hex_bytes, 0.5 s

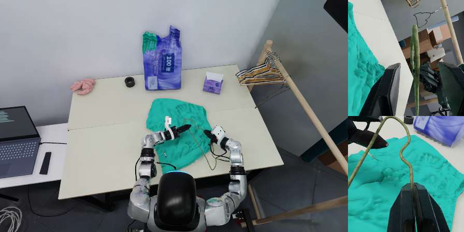R 165 921 483, -69 33 64, 65 -9 75, 3. L 72 899 501, 90 3 43, 18 -93 -32, 41. Camera 1058, 0 85 53, 100 0 0

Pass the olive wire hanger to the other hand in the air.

8067F67FD800800800FFF7FB7FE81C7E08077F7FFF
